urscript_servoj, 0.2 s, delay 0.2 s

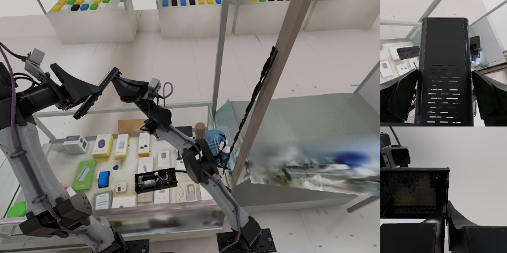R joints 38 150 138 82 -18 22, 443 191 463, 7 44 89, 90 -42 13, 2. L joints 27 95 130 -61 66 -17, 355 241 477, 75 -64 -18, -40 -65 65, 84. Camera -118 -30 861, 63 -3 -77, -8 -100 -2
servoj([0.6572, 2.6145, 2.4000, 1.4286, -0.3076, 0.3900]) # right
rq_move(249) # right
servoj([0.4735, 1.6660, 2.2657, -1.0642, 1.1470, -0.2927]) # left
rq_move(9) # left

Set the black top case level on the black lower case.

servoj([0.6607, 2.6112, 2.4011, 1.4179, -0.2882, 0.3705]) # right
rq_move(255) # right
servoj([0.4715, 1.6623, 2.2667, -1.0699, 1.1488, -0.3015]) # left
rq_move(128) # left
